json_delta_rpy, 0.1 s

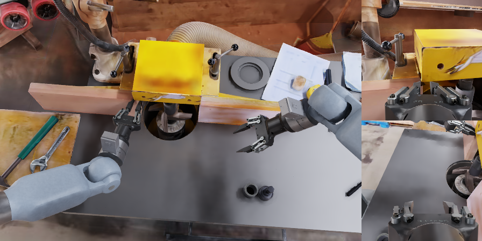R 471 -108 182, -10 64 -77, 99 16 0, 60. L 611 226 147, 95 -17 -26, -17 -98 -1, 20. Camera 133 45 1064, 41 3 -91, 7 -100 0

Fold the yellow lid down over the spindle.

{"left": {"position": {"x": -2.1, "y": 0.5, "z": -0.2}, "rotation": {"roll": -0.3, "pitch": 0.2, "yaw": -0.6}}}
